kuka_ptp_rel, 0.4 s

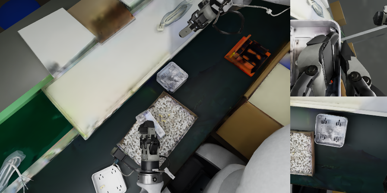R joints -15 -22 32 -120 -12 44 78, 439 -256 306, 46 11 -88, 10 -99 -7, 120. L joints 92 -52 -45 -102 2 -29 12, 329 44 175, 70 -70 12, -28 -13 95, 2. Camera 254 143 767, 24 -25 -94, -72 -69 0

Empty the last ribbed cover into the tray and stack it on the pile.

R: GRIP(120.6)
L: PTP_REL {A1 -3.64, A2 -1.64, A3 0.23, A4 1.12, A5 27.53, A6 7.54, A7 4.10}
L: GRIP(0.0)
